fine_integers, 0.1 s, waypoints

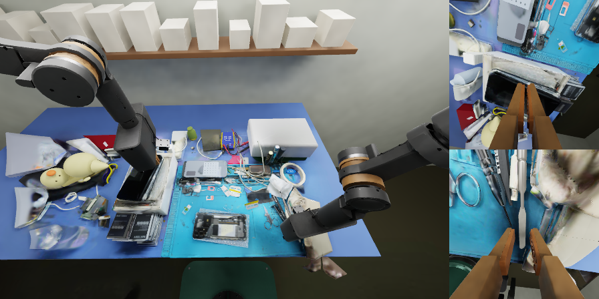R 313 -212 24, 0 0 -100, 21 -98 0, 15. L 474 207 168, 0 0 -100, -97 -26 -1, 2. Base. Camera 231 -2 538, 60 2 -80, 0 -100 -2
31258,-21200,2356,-31206,-3266,-67,1526,47405,20663,16805,-24880,19076,-15,195,0,0,0

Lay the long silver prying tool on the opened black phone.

31261,-21200,2013,-31212,-3219,-66,1492,47409,20647,16809,-24857,19208,31,152,-7,-1,-5
